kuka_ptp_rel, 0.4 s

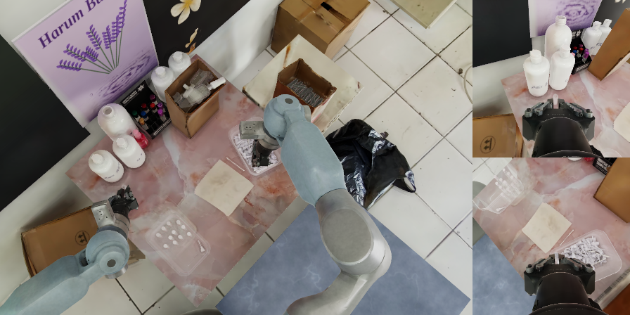R joints -124 -29 66 65 43 -10 -68, 477 -489 93, -2 22 -97, 92 -37 -10, 9. L joints -13 -77 60 -91 -115 11 -68, 579 -121 90, 65 -20 -74, -22 -97 7, 12. Camera 213 -298 1233, 26 -13 -96, -44 -90 0

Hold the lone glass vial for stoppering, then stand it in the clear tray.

R: PTP_REL {A1 -2.28, A2 5.35, A3 3.34, A4 0.19, A5 7.46, A6 8.84, A7 -0.16}
R: GRIP(0.0)
L: PTP_REL {A1 -0.90, A2 4.15, A3 1.98, A4 -3.64, A5 5.12, A6 5.54, A7 15.13}
L: GRIP(0.0)
